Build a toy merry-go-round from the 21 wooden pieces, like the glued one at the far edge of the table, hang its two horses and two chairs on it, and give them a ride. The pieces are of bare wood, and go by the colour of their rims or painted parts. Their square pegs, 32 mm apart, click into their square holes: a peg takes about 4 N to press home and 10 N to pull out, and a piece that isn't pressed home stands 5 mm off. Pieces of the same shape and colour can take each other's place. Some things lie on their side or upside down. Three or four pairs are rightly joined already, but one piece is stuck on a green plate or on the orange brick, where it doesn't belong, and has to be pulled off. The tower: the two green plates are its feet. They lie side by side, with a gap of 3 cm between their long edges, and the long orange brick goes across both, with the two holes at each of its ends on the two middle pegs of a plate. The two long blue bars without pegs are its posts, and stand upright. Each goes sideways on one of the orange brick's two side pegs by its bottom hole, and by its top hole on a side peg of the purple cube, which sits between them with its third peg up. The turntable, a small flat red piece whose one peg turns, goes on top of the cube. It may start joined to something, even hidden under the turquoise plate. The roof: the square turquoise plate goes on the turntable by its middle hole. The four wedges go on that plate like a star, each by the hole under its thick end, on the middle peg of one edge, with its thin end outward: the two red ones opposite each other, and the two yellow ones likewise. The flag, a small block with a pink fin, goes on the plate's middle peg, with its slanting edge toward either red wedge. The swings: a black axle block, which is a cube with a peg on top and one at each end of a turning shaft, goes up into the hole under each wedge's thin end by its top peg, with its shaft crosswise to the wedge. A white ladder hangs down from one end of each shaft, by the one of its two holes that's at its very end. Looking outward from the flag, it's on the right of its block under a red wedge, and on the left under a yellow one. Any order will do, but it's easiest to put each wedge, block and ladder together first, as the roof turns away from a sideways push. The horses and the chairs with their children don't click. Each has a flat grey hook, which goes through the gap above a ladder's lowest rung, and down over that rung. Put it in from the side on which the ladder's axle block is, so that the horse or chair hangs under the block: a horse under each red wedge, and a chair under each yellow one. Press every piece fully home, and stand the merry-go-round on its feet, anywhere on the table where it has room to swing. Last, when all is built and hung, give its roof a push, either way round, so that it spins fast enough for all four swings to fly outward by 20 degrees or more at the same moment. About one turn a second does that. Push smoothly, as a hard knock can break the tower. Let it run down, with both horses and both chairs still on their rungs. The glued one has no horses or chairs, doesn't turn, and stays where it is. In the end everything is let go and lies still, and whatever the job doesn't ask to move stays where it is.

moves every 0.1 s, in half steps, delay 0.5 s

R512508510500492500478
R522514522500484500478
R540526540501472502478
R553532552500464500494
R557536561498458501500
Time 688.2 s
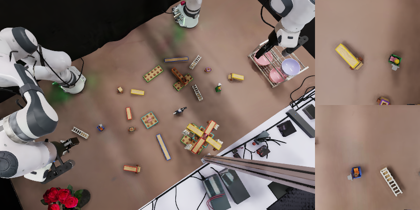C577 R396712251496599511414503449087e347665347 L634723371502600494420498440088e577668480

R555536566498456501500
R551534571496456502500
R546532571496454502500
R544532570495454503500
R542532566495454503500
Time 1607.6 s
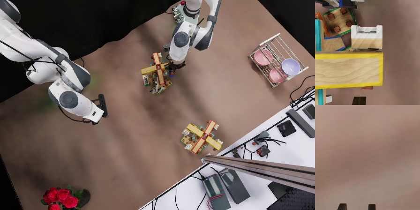C577 R410761296500600500527500404023e326664377 L521773370499600502598501522001e568669475

L507504523494470496499
L509504522494470496499
L508504521494470496499
L506504521494470496499
L506504521493470495499
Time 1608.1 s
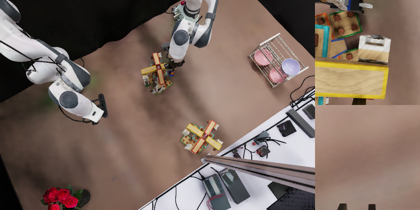C577 R410761296500600500527500404023e326664377 L520773373498600503594501534001e564668478

L506504521493470495499
L507504519493470495499
L507504519493470495499
L508504516493470495499
L508504516494470496499
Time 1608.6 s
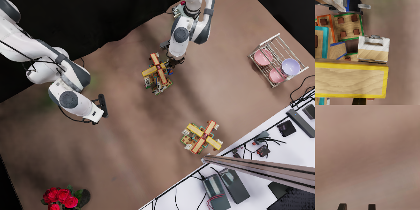C577 R410761296500600500527500404023e326664377 L520773377498600503589501546001e559666483

L506504517492470497499
L506504517492470497499
L508504516491470496499
L511504513492472493499
L512504510493474495499
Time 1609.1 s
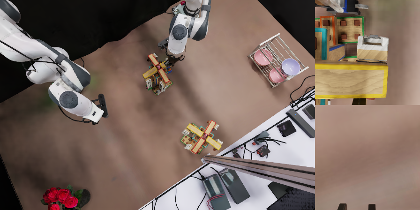C577 R410761296500600500527500404023e326664377 L519773380498600503582499557001e554665487

L509502509491476496499
L508504507492480497499
L509504504492484497499
L510502502492486497499
L508502498492488497499
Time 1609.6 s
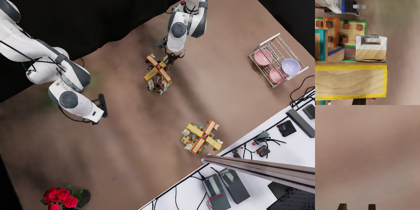C577 R410761296500600500527500404023e326664377 L518773384499600503574499567001e550665491

L508502498492488497499
L508502498492488497499
L511502499494492496499
L511500499496494496499
L507498501
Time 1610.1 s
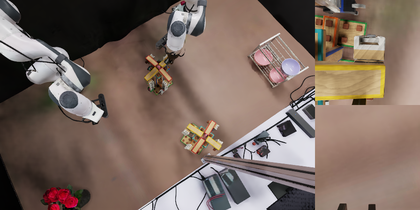C577 R410761296500600500527500404023e326664377 L518774385499600503571499570001e547665493

hold
hold
hold
L497502499
L496502500
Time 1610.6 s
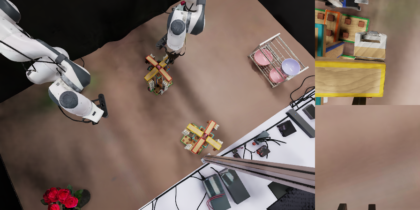C577 R410761296500600500527500404023e326664377 L519774385500600500568500574001e545665495

L496502500
L494502501
L496502500
L496502500
L496502500
L496502500
L496502500
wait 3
L500498496
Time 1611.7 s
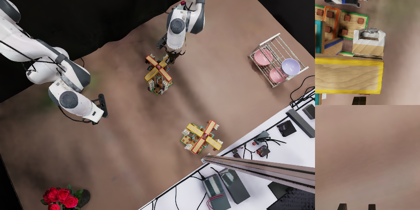C577 R410761296500600500527500404023e326664377 L520774385501600499567500574001e544665496

L500496496
L500496496
L501496497
hold
hold
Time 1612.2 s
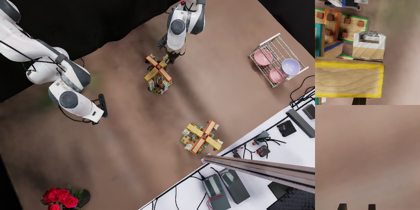C577 R410761296500600500527500404023e326664377 L519774385500600500567500574001e545665495

L476498510e491502509
L404494537498496501499e469504527
L315494581498492501499e444510553
L235498637498486501499e419518583
L288500622497488499499e423516579
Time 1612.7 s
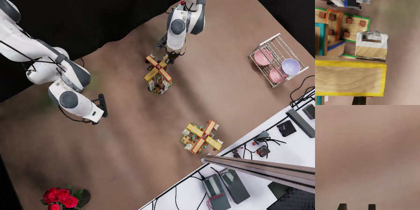C577 R410761296500600500527500404023e326664377 L519774385500600500567500574001e544665495

L295508649496486493499e413524599
L340518649497484490499e416530605
L380522627498484492499e428528589
L436518581498488492499e445524568
L486512534498490492499
